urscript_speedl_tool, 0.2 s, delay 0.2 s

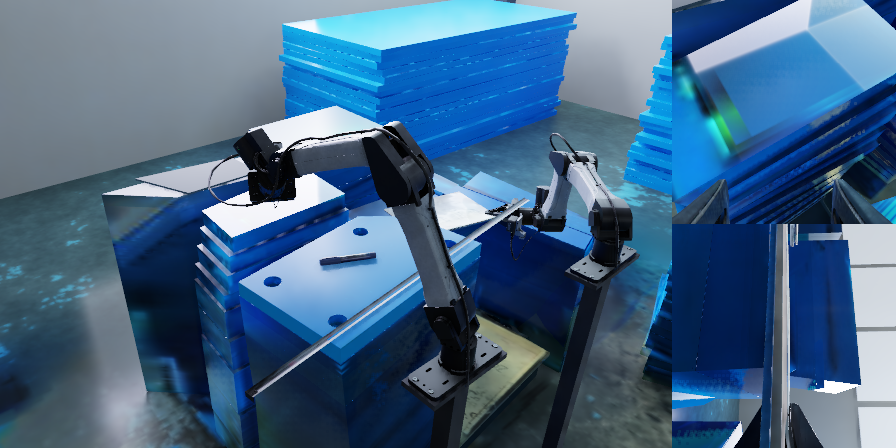R 502 886 1618, -98 4 19, -4 -100 2, 9. L -150 584 1180, -12 57 81, 99 -1 15, 49. Camera 1401, 0 49 87, 100 0 0

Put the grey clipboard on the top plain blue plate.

speedl(in_tool([0.008, -0.008, -0.001, 0.02, 0.01, 0.05]), a=5) # right
rq_move(127) # right
speedl(in_tool([0.000, 0.000, 0.000, 0.00, 0.00, 0.00]), a=5) # left
rq_move(127) # left
